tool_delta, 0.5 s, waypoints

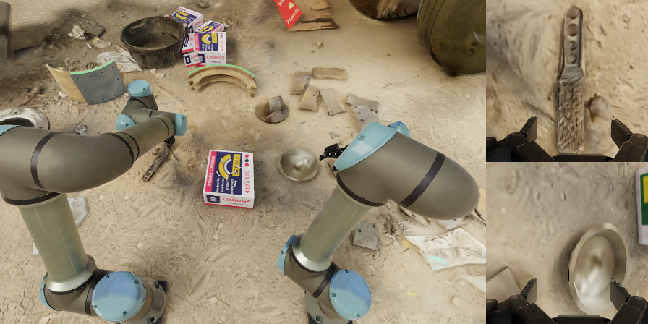R 380 917 617, -56 82 12, -80 -57 17, 88. L -338 920 709, 0 100 0, -93 0 36, 87. Camera 991, 2 83 56, 100 -3 0

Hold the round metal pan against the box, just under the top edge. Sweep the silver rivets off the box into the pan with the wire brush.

R499500518500500500458 L501499516500500500477
